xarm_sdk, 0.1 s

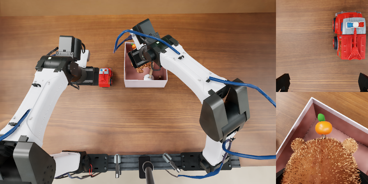R 432 10 129, 42 24 -88, 49 -87 0, 75. L 327 232 139, 26 0 -96, -3 -100 -1, 79. Camera 61 29 780, 30 -1 -95, -2 -100 0
right.set_servo_cartesian([432.5, 10.2, 129.2, -179.8, -28.6, 29.1])
right.set_gripper_position(689)
left.set_servo_cartesian([326.6, 231.5, 139.0, -179.6, -15.3, -1.9])
left.set_gripper_position(729)

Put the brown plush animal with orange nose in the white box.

right.set_servo_cartesian([434.7, 9.2, 80.9, -180.0, -26.9, 29.3])
right.set_gripper_position(307)
left.set_servo_cartesian([326.8, 231.5, 139.0, -179.5, -15.4, -1.8])
left.set_gripper_position(740)
